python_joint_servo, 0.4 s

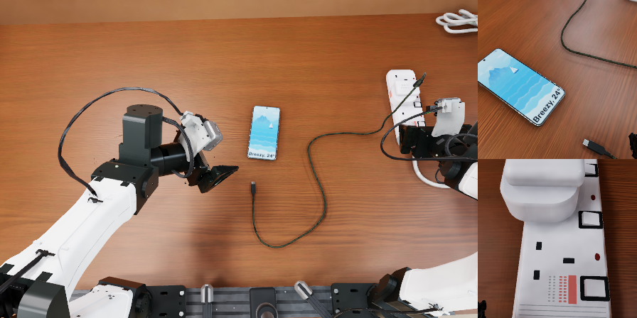R joints -29 101 39 17 -22 -21, 378 -396 57, 76 0 -65, 0 -100 0, 87. L joints -13 81 38 -3 45 31, 298 66 146, 33 -79 -52, -90 -43 8, 88. Camera 59 24 770, 33 2 -94, -1 -100 -2
right.servo_j([-0.512, 1.763, 0.679, 0.294, -0.391, -0.365])
right.gripper.move(0.087)
left.servo_j([-0.222, 1.414, 0.656, -0.059, 0.792, 0.545])
left.gripper.move(0.088)

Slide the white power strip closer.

right.servo_j([-0.485, 1.881, 0.708, 0.381, -0.368, -0.341])
right.gripper.move(0.088)
